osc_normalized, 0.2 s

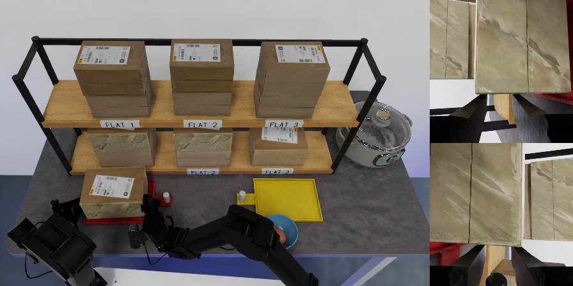R 277 189 93, 86 46 -23, 25 1 97, 28. L 257 399 96, 90 -36 -23, -25 -2 -97, 28. Camera -246 -16 1084, 61 -1 -79, 2 -100 2

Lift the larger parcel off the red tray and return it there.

[0.000, 0.000, 0.000, 0.000, 0.000, 0.000, 0.39, 0.000, -0.001, 0.003, 0.000, 0.000, 0.000, 0.38]
